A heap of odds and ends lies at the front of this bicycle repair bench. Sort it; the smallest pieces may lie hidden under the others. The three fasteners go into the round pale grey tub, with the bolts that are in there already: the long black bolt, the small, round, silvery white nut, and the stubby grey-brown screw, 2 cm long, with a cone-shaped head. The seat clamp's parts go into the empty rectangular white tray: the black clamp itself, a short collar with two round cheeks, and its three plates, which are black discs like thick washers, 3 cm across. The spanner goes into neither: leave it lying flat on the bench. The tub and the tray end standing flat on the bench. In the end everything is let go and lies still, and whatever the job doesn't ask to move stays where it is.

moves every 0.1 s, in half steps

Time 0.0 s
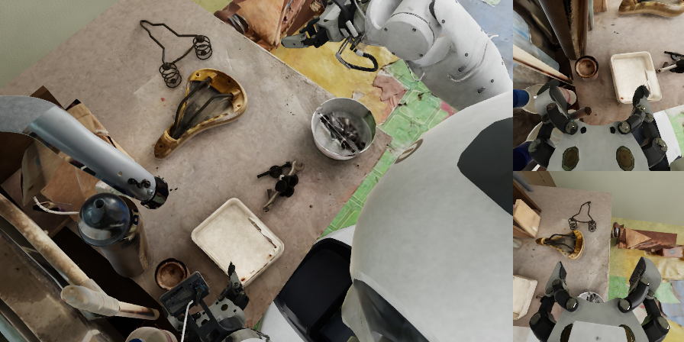C570 R517671388432556547557500583120e619666317 L472701268452560564580499560120e543629166

R496508476495490491460 L505472487507500507500
R491516453490480484460 L508444476514500514500
R491506467496486490460 L509462478508500509500
R491508464495484489460 L509462478508500509500
R488516447490478481460 L509442475514500514500
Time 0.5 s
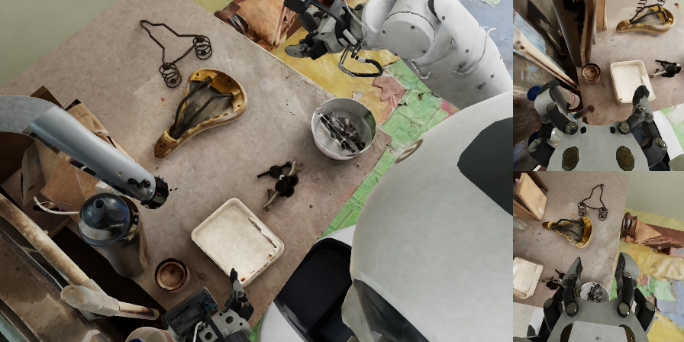C570 R516674380433565535547500588063e618666320 L473691265447549569580500561120e547621163

R489508463493484487460 L509462478507500510500
R489510463496484487469e502490542 L509464478507500510500
R491518450493478479482e502486557 L508442473514500514500
R494512465496484484493 L509462478510500510500
R489508466497484486500 L508462476508500509500
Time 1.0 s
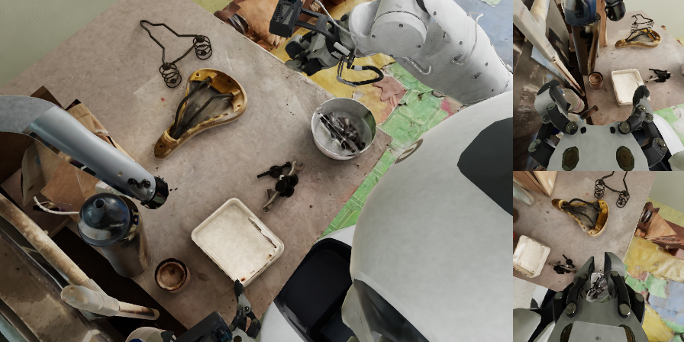C570 R514678368440577519531500595017e616664331 L475678259442535574580503561120e551608161

R490518449495478480500e489484552 L508444473514500514500
R489510463496484487500e500478558 L508462479508500509500
R494512467499484484500 L509464478508500509500
R491518450499478479500 L509442475514500514500e529458511
R489512463499482484500e497456581 L508462479508498509500e531470515
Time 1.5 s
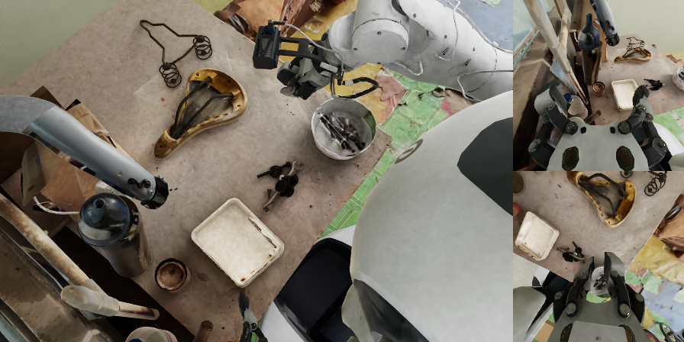C570 R511682356449586507516502599017e614659342 L477666254440520577579505561120e555599161

R494514470503482483500e488448583 L500490489
R492520455500478477500
R490526443501472475500
R488528447503472475500 Le517504512
R490532452505474473500e429438559 Le521506516
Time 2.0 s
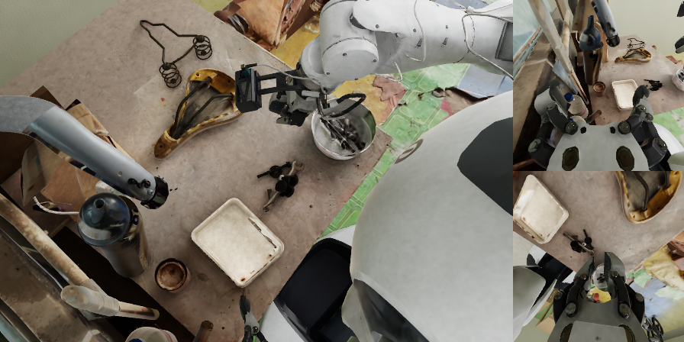C570 R510689342468595496493502600017e603646361 L477665252439520577579505561120e558598163

R490536455506474475500e424444545
R488544462508472476500
R491550464508472476500
R495556472508474476500e426472504 Le521508516
R496552484509478478500e435474501 Le525508520
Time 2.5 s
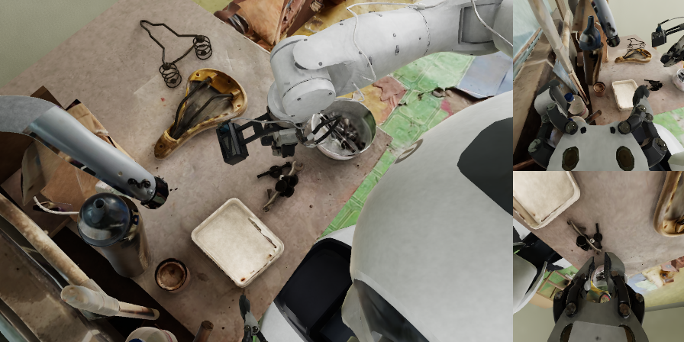C570 R508701332490599496470501595017e586637366 L477665252439519577579505561120e560598165

R497538497507484485500
R499530499504490490500
R500530500503494494500
R500528500502496496500e477476508 Le521508519
R501524499502496496500e479468512 Le524508522
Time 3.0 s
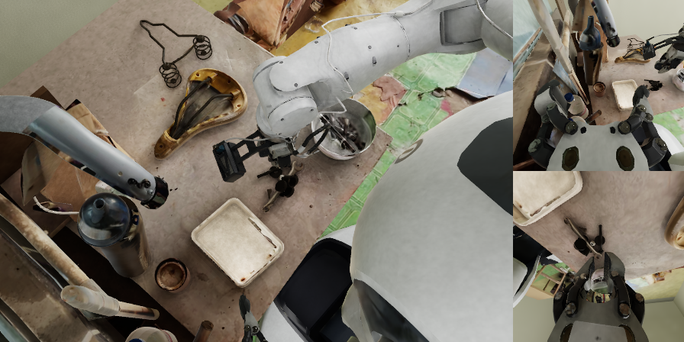C570 R508708331497600498463501593017e580635365 L477665253439520577579505561120e563599167

R498516510504496496500
R498512504
R501512501e486476508
R500512500501498499500e481470510 Le521508519
R498510507 Le525510523
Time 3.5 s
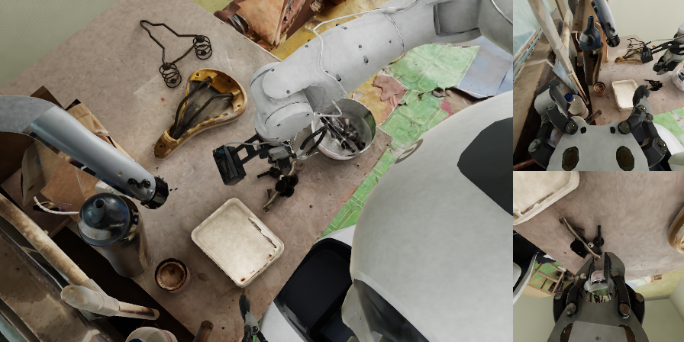C570 R508712332500600499461501592017e576630367 L477665253439520577579505561120e565600169

R498510504501498499500
R500508503e486480505
Re486478505
R497498506 Le512506513
Le511506512
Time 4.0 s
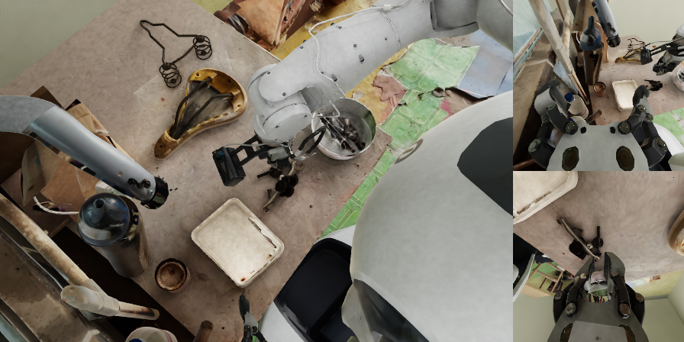C570 R508713332500600500460500592017e573627368 L477665252439519577579505561120e567601171

hold
hold
hold
R503522500
R504540499
R509546497
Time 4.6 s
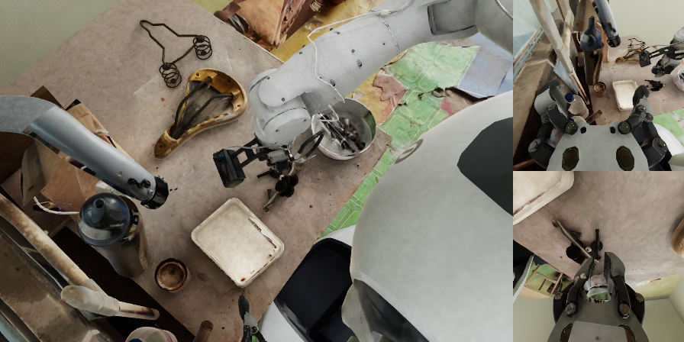C570 R508718332500600500461500592017e573628367 L477665252439519577579505562120e568601172

R507538496
R504532499e489498494
R503526497e486494497
R500518503
R501510501
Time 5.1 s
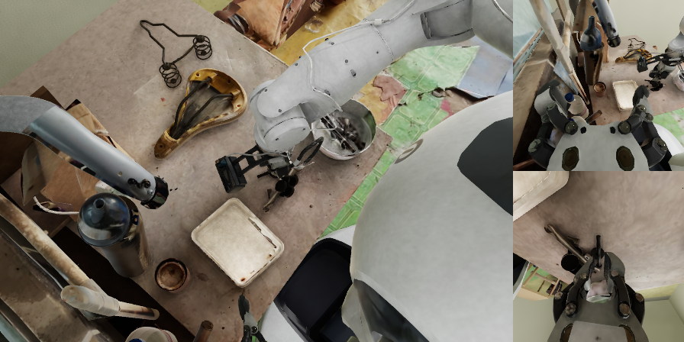C570 R509724332500600500461500592017e572629365 L477665252439519577579505562120e568601172

R501510499
R501514499
R501516499
R503516497
R503510497
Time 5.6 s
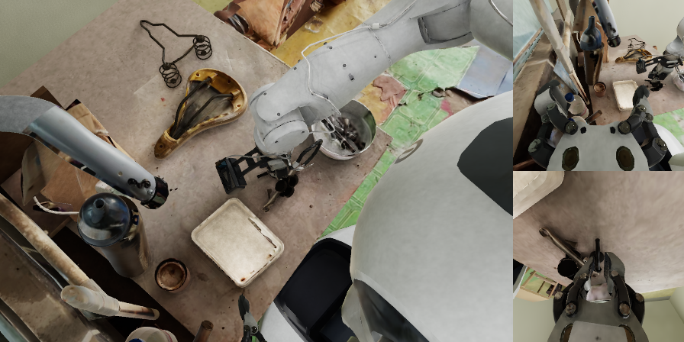C570 R509727332500600500461500592017e571630365 L477665252439519577579505562120e568601172

R503506497
Re494494500
Re494494500
hold
hold
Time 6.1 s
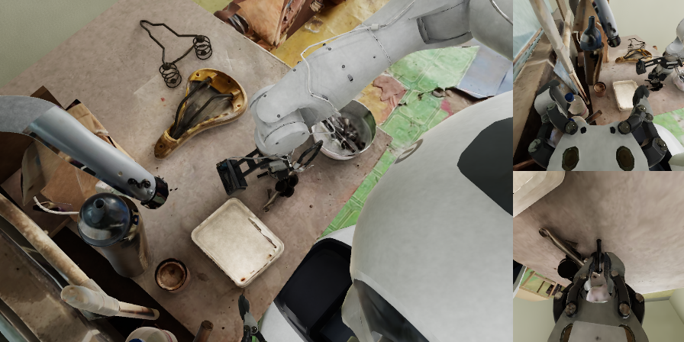C570 R509727332500600500460500592017e571629365 L477665252439519577579505562120e568601172

hold
hold
hold
R501500501501500499483
R501500501501500499483
R500500500500500500493
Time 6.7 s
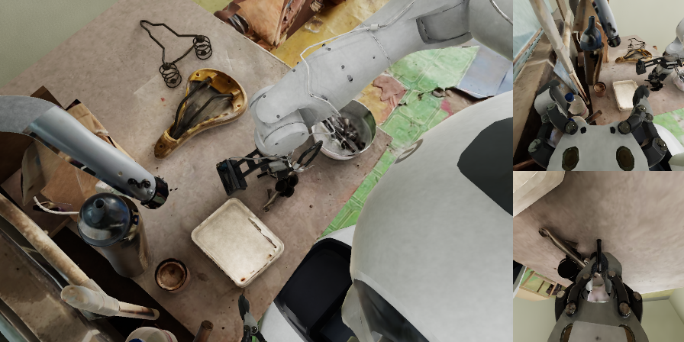C570 R509727332501600500460500592006e571629365 L477665252439519577579505562120e568601172

R500500500500500500495
R500500500500500500495
R500500500500500500495
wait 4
R500478500
R500458500
R503428506
R510408510
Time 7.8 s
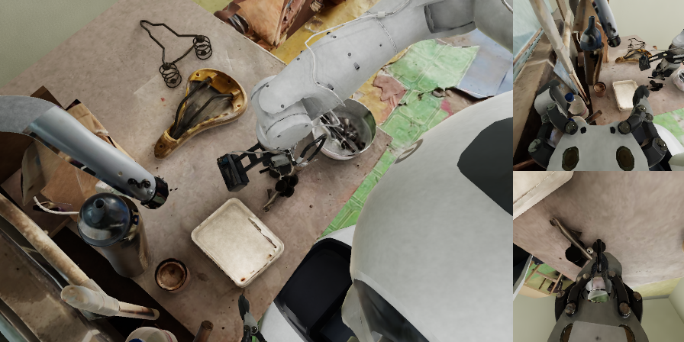C570 R511718332501600500460501592006e573625368 L477665252439519577579505562120e568601172

R529434525
R547468535
R563488542
R538494525e534474520
R538498525e534474518
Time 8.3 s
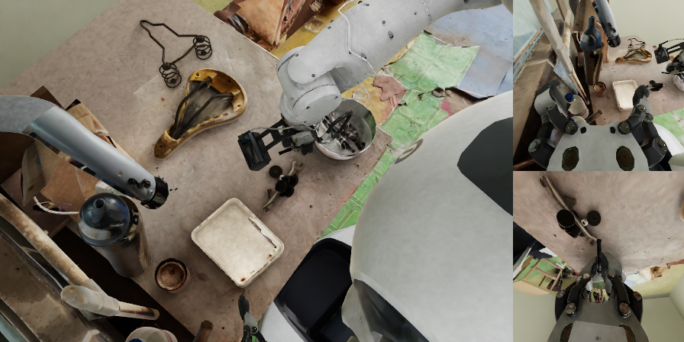C570 R521711339501600500461500592006e584618375 L477665252439519577579505562120e568601172

R550498532
R566500542
R542500526
R541498525
R552498531
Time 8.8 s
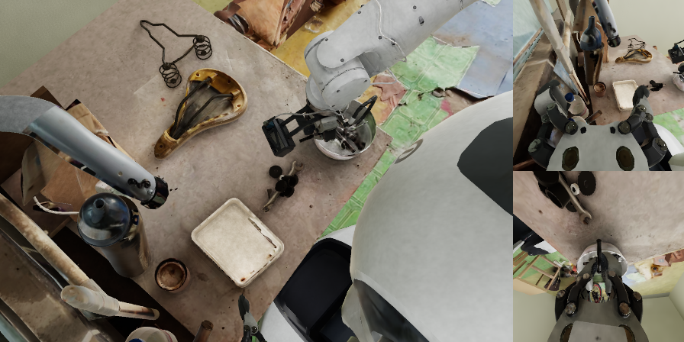C570 R533711347500600500460500592006e596615378 L477665252439519577579505562120e568601172

R564500541
R541500525
R539510523
R546520528
R553524532
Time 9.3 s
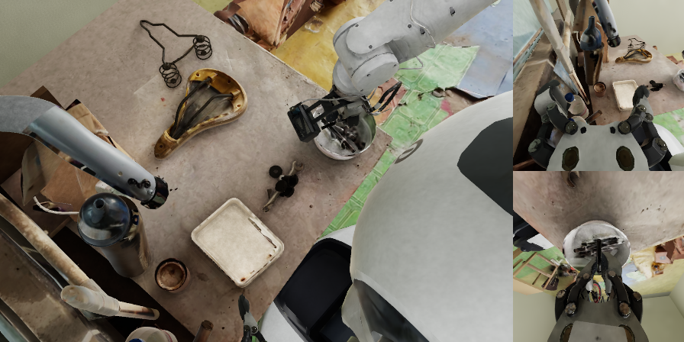C570 R544712354500600500460500592006e608612379 L477665252439519577579505562120e568601172

R536518518
R518524507
R507530499
R506532497
R504526499
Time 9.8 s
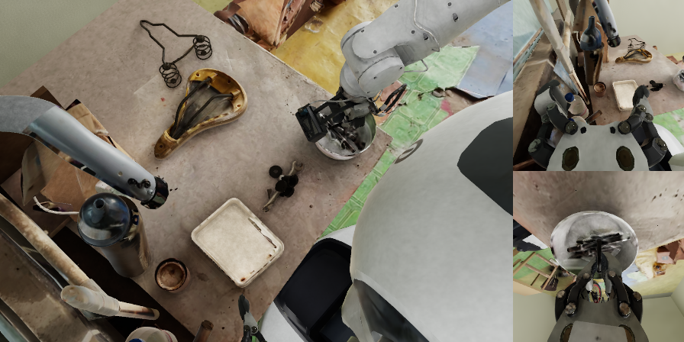C570 R548719357500600500461500592006e611614378 L477665252439519577579505562120e568601172

R503520500
R501518499
R503516497
R504516499
R503516500
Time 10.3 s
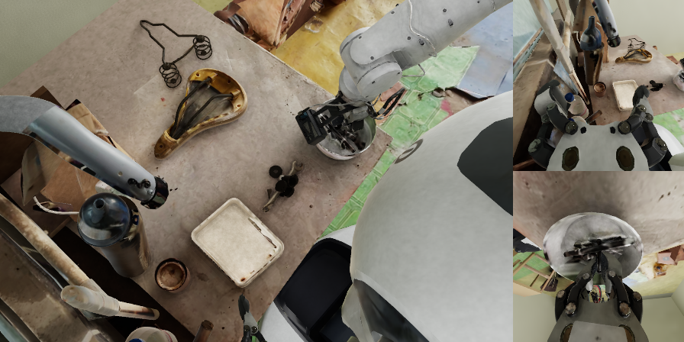C570 R549723357500600500461500592006e609615378 L477665252439519577579505562120e568601172

R501514499
R500508497
R500504497
hold
hold
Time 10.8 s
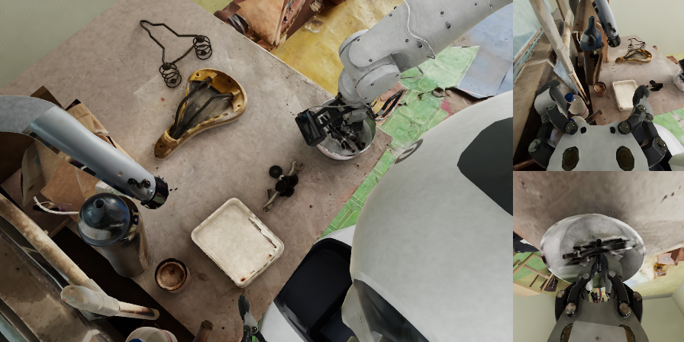C570 R549724357501600500461500592006e609616378 L477665252439519577579505562120e568601172

R501500499500500500533
R500498500500500500533
R499472499500500500525
R499446499500500500507
R472436477500486503500
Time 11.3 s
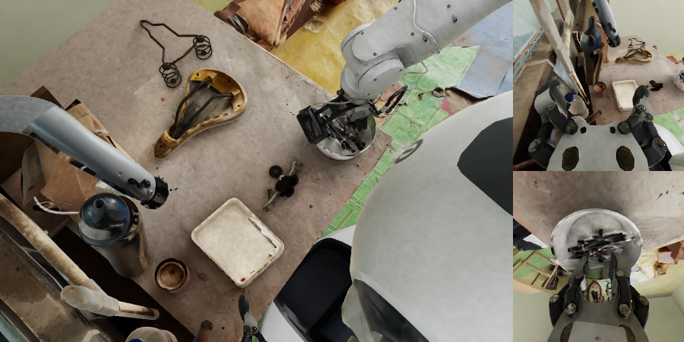C570 R548718356501600500459500591037e609614378 L477665252439519577579505562120e568601172

R451440455500472503500
R443464441500468503500
R445488445501472501500
R450500448500474500500
R450502448500474500500e438522490
